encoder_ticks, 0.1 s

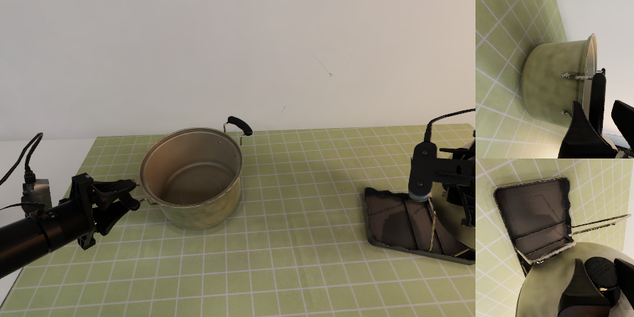R joints 13 77 -49 -34 47 -35, 309 -319 159, 43 -33 -84, 80 -29 53, 36. L joints 26 79 -24 -96 53 52, 313 257 149, 74 -51 -44, 30 -33 90, 37. Camera 93 41 489, 66 2 -75, -1 -100 -4
2200,2922,1496,1661,2588,1649,36,2344,2945,1773,957,2656,2636,37

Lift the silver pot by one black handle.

2189,2941,1512,1672,2553,1651,0,2338,2961,1767,961,2645,2645,0
